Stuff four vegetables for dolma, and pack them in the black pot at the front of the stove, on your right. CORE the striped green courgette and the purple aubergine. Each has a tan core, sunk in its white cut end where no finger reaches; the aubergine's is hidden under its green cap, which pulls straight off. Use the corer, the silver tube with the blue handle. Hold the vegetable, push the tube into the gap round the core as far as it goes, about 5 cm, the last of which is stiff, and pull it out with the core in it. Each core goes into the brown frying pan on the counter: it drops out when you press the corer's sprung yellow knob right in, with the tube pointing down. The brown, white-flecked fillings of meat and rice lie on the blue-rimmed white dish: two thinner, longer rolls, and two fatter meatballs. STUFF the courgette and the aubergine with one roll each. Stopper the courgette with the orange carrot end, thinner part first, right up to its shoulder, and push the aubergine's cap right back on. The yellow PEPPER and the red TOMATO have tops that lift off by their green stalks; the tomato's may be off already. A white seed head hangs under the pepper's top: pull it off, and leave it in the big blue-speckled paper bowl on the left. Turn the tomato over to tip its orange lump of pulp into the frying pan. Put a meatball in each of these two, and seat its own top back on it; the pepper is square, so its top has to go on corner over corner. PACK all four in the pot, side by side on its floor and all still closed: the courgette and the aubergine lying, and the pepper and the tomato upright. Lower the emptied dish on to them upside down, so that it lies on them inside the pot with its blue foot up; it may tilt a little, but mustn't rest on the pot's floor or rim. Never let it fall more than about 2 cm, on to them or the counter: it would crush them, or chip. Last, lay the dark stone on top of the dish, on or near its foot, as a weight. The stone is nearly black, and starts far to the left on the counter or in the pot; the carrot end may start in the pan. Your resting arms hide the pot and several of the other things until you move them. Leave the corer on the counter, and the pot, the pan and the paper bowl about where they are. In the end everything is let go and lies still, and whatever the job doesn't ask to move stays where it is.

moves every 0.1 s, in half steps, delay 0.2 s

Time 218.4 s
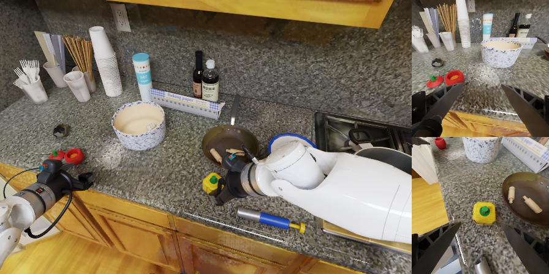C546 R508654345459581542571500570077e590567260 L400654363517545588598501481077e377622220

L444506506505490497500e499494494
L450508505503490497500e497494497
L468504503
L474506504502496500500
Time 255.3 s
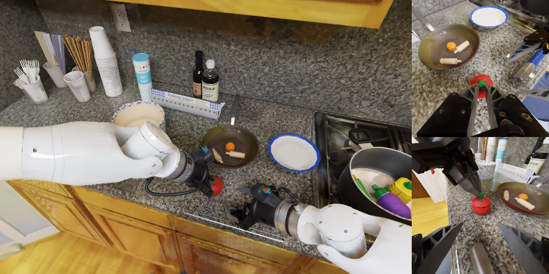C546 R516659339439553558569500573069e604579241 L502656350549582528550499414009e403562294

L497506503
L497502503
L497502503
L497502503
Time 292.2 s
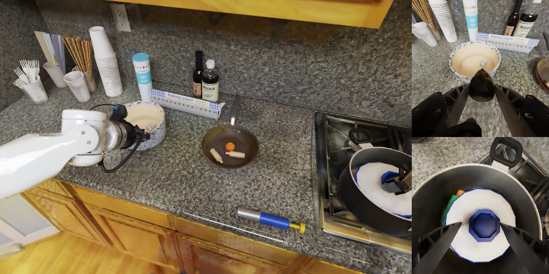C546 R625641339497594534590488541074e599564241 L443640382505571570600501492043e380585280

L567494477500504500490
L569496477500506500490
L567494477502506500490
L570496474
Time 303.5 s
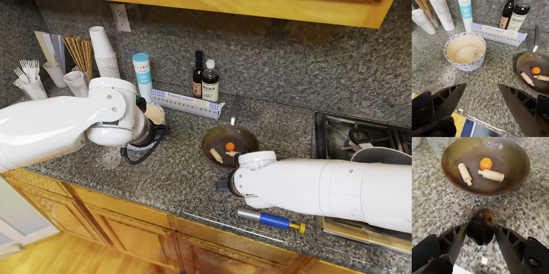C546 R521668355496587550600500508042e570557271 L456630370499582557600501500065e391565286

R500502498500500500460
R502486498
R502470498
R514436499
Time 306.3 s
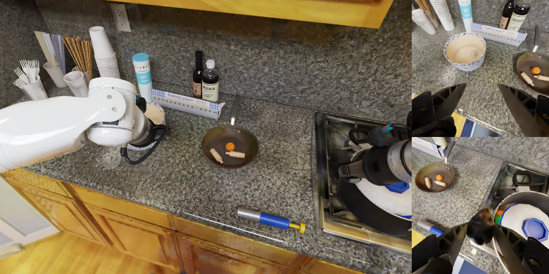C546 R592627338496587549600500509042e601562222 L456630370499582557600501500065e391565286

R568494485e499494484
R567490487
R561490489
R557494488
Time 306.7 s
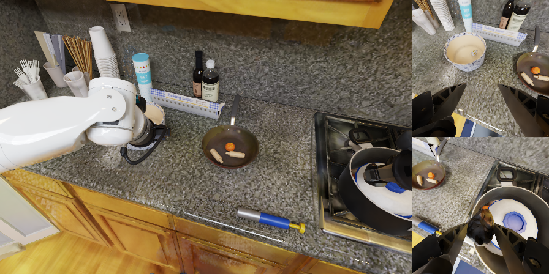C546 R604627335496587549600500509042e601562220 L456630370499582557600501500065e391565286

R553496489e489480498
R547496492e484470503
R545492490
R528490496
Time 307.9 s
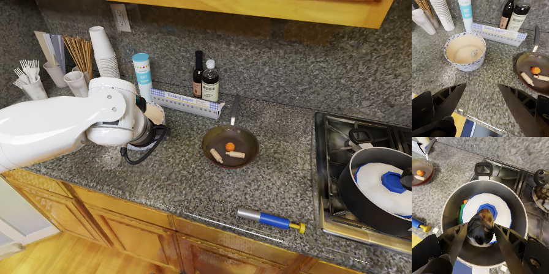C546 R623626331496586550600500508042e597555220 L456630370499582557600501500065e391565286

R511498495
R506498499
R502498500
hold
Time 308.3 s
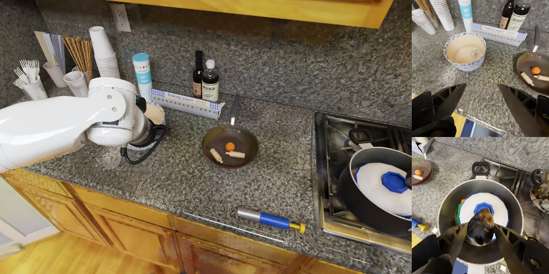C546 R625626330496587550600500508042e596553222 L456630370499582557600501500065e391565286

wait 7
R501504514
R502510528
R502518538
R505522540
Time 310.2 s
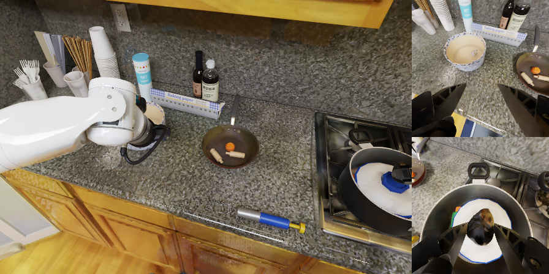C546 R626633340496586550600500508042e596554232 L456630370499582557600501500065e391565286

R502518498
R502518498
R500516498
R500510498
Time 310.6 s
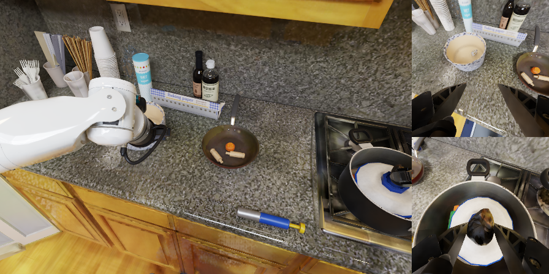C546 R626636340496586550600500508042e596555232 L456630370499582557600501500065e391565286

R500506500
R500504500
hold
hold
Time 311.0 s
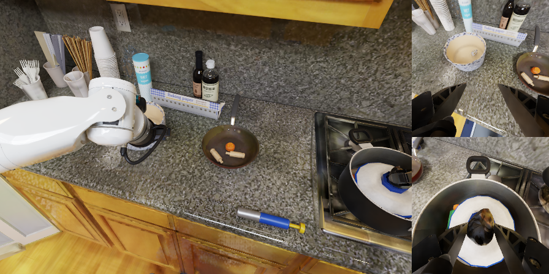C546 R626637340496587550600500508042e596556233 L456630370499582557600501500065e391565286

hold
R500502500500500500520
R500502500500498500520
R500502500500500500517
R502504498
R502502498
hold
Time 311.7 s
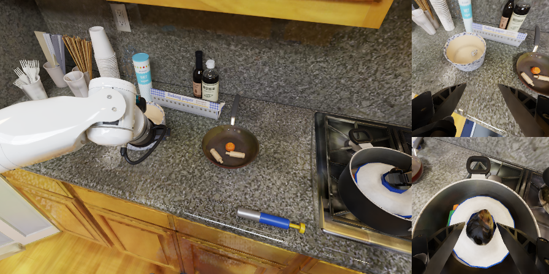C546 R626637340496586550600500508061e596556233 L456630370499582557600501500065e391565286

hold
R501484494
R500466490
R504428483
R507400476
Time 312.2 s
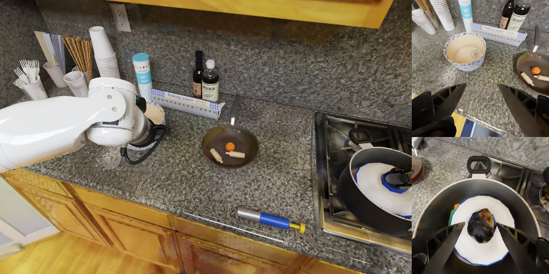C546 R626636339495587550600501508061e596555232 L456630370499582557600501500065e391565286

R510392481
R508404482
R507434484
R506456490
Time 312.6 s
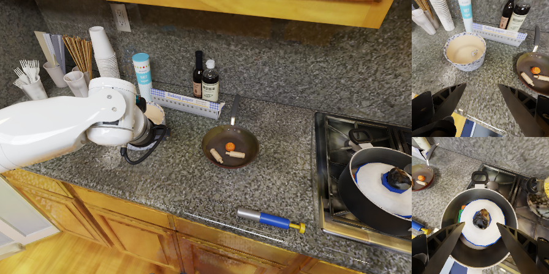C546 R626619335495587550600501509061e593550228 L456630370499582557600501500065e391565286

R505482495
R506494499
R503500497
R503500497
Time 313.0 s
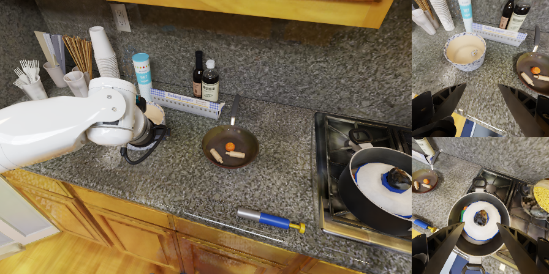C546 R626611333495586550600500508061e591547227 L456630370499582557600501500065e391565286

R503502497
hold
hold
hold
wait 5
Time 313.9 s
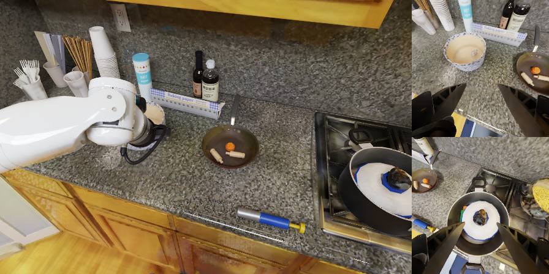C546 R627611333496586550600500508061e591547227 L456630370499582557600501500065e391565286

hold
hold
hold
hold
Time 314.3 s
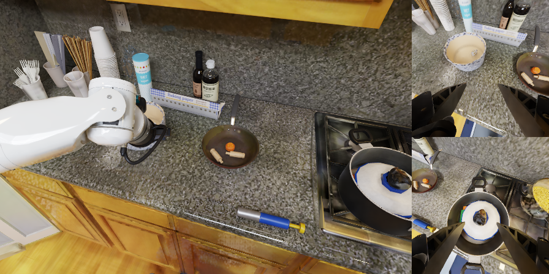C546 R627611333496586550600500508061e591547227 L456630370499582557600501500065e391565286

done
